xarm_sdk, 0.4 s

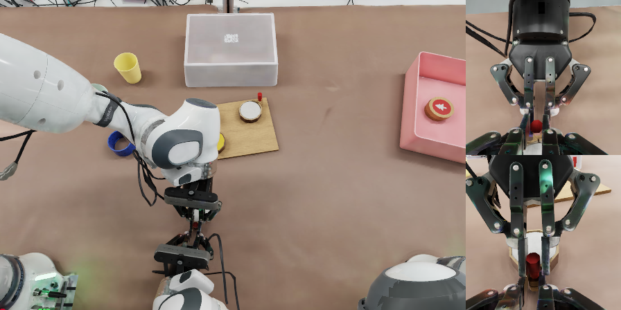R 131 93 21, 81 -11 -57, -13 -99 0, 14. L 142 91 52, -64 8 -76, 13 99 0, 14. Camera 19 -15 867, 37 1 -93, 0 -100 0
right.set_servo_cartesian([131.3, 93.1, 20.8, -179.9, -55.2, -7.5])
right.set_gripper_position(138)
left.set_servo_cartesian([141.9, 90.8, 52.2, 179.8, -40.2, 172.9])
left.set_gripper_position(139)

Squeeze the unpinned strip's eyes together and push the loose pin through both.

right.set_servo_cartesian([130.9, 94.0, 21.6, -179.9, -55.3, -7.5])
right.set_gripper_position(361)
left.set_servo_cartesian([141.0, 91.7, 43.4, 179.9, -40.2, 172.8])
left.set_gripper_position(320)
